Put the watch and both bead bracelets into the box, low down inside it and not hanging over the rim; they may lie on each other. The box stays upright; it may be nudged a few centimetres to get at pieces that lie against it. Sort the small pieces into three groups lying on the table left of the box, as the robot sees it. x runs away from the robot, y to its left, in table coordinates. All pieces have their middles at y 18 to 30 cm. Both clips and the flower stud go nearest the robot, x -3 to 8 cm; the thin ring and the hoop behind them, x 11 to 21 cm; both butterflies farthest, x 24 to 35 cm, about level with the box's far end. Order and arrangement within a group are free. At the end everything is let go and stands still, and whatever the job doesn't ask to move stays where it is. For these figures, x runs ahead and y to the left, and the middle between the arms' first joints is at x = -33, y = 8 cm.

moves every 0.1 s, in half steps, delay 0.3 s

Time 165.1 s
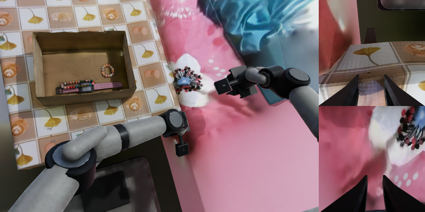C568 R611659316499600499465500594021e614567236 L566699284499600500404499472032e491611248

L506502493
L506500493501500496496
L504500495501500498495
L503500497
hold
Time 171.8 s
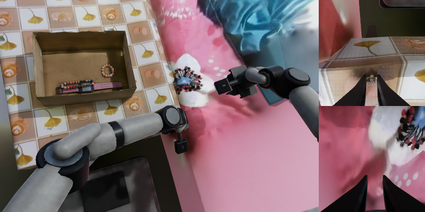C568 R611659316499600499465500594021e614567236 L562694287502600501404502471014e486609249

L470494504
L476494503
L480494498500496500500
L477494500
L477498500
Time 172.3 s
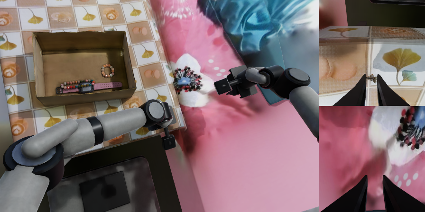C568 R611659316499600499465500594021e614567236 L551693288500600500405500468014e476606249

L484498499
L487496500
L490496499
L490496499498498499500e487504496
L490498499e487506496
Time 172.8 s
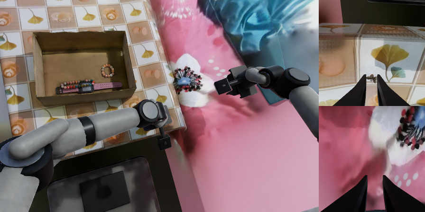C568 R611659316499600499465500594021e614567236 L546692288500600501406500467014e472605249

L490498499
L490502497
L494500498
hold
hold
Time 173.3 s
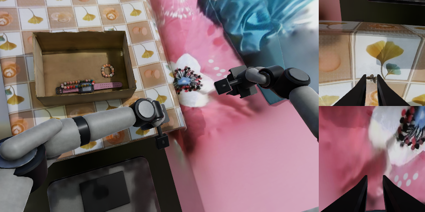C568 R611659316499600499465500594021e614567236 L544692289501600500406501466014e469605249

L468500497504498501500
L439498495508496502500
L415502500512494503500
L439502507508494502500
L444500504508496500500
L441496501509496498500
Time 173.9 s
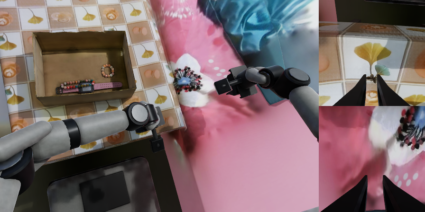C568 R611659316499600499465500594021e614567236 L536692287500600504407501464014e463603247

L421498498510496501500
L438502505508494502500
L443500502508496502500
L444496500511496499500
L423498498510496501500
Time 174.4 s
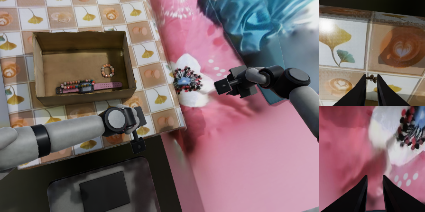C568 R611659316499600499465500594021e614567236 L520692287499600509408502461014e452598242

L439502503508496502500
L445496503508496500500
L444494498509496498500
L424498496510496501500
L439500503508496502500
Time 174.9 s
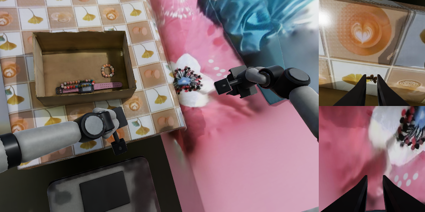C568 R611659316499600499465500594021e614567236 L508691286499599516409506459014e443594237

L448496501508496500500
L446494501509498498500
L422498496510496501500
L440500499508494502500
L449498497506496500500
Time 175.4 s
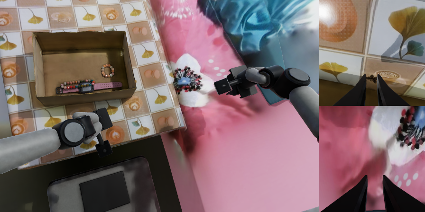C568 R611659316499600499465500594021e614567236 L494691285499597523410509457014e436589231

L446494501509498498500
L421496498510496501500
L443500496506496502500
L449498497506498500500
L444496500511498499500
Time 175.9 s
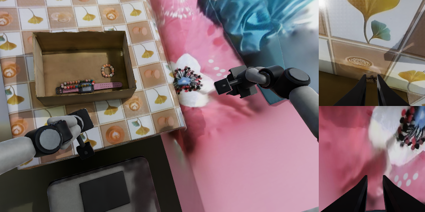C568 R611659316499600499465500594021e614567236 L478691285496595530412511454014e431585223

L418498497510494503500
L443500496506496502500
L445496503508498500500
L437496502510498501500
L416500496510494503500
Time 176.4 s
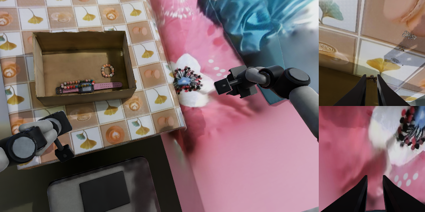C568 R611659316499600499465500594021e614567236 L464691284495594535413513452014e427582216

L438500496506494502500
L446498507506496500500
L441496516508498500500
L422498519510496501500
L446496513508496502500
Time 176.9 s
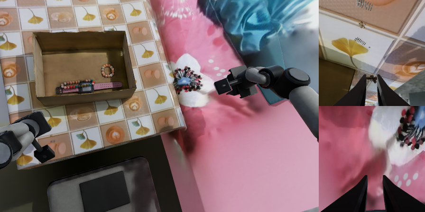C568 R611659316499600499465500594021e614567236 L451690284494591541414517451014e424580211

L459498527506496500500
L462500543509498498500
L449498560510496501500
L473500534
L492502541507500498500
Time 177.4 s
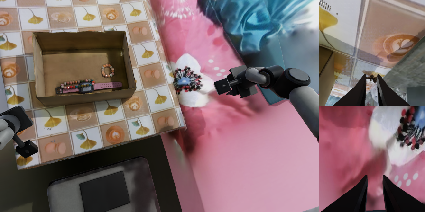C568 R611659316499600499465500594021e614567236 L436689291491588548416519449014e424581210

L495502559509500498500
L486498577511496499500
L498500548506498500500
L503504547504500499500
L498508558504500499500
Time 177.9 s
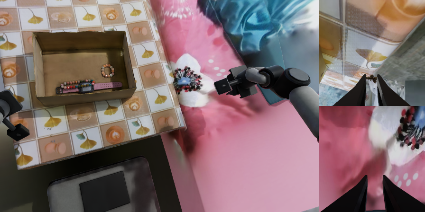C568 R611659316499600499465500594021e614567236 L429688304488584553418522448014e426585216

L495502574507498498500
L506502550
L510514538
L506526531
L503524532
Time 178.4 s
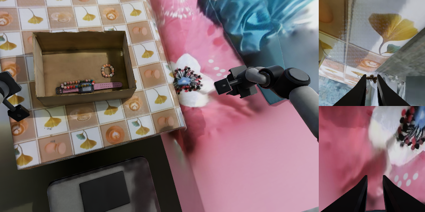C568 R611659316499600499465500594021e614567236 L427687318487581557419524447014e429591223

L509518528
L508514523
L505512518
L506510514
L506508514
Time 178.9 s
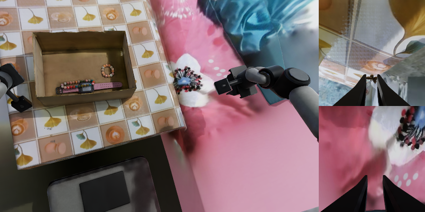C568 R611659316499600499465500594021e614567236 L426692324488582556419524447014e433596229

L506510508
L505512504
L506512500
L506512502
L505506504502502499514
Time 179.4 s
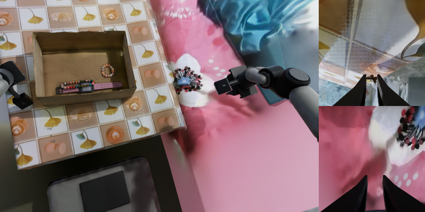C568 R611659316499600499465500594021e614567236 L426694326488582556418524447014e436598231

L503502503502502499512
L503500503500500500508
hold
hold
hold
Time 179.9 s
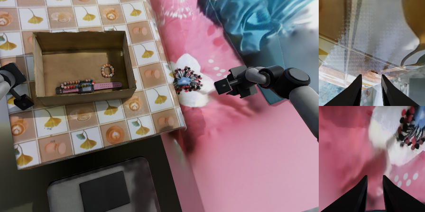C568 R611659316499600499465500594021e614567236 L426695326488582556418524448025e436599231

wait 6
L502458494
L503416488
L508390473
L497386462
L507410433
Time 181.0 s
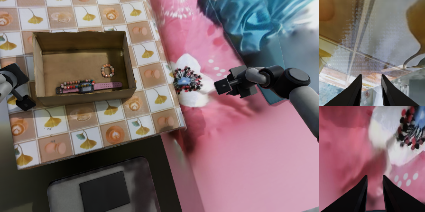C568 R611659316499600499465500594021e614567236 L431691324490583554418524448025e434595228

L514422425
L519424422
L518420424
L504442459
L494476486
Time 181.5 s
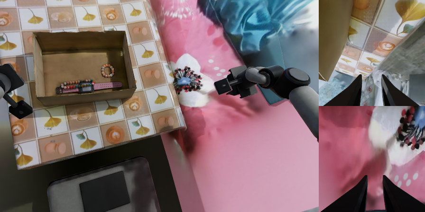C568 R611659316499600499465500594021e614567236 L435669310490583555418524449025e427576215

L493502496
L500506494
L500508494
L500506494
L500506494
